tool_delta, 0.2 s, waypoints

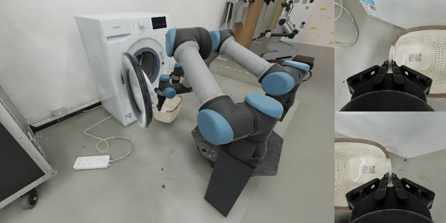R 57 731 1298, -15 99 6, 41 1 91, 10. L -63 731 1029, -16 99 7, 41 0 91, 10. Camera 948, 0 60 80, 100 0 0

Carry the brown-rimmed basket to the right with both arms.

R479531468500500500490 L488530469500500501490
